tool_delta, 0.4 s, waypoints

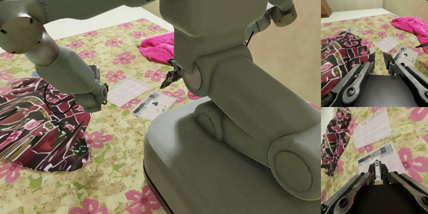R 10 785 1216, -62 78 8, 63 43 64, 11. L -261 644 994, -14 49 86, 99 -1 16, 24. Camera 883, 0 60 80, 100 0 0

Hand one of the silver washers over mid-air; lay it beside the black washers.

R486510525478500487496 L491466485514492495501
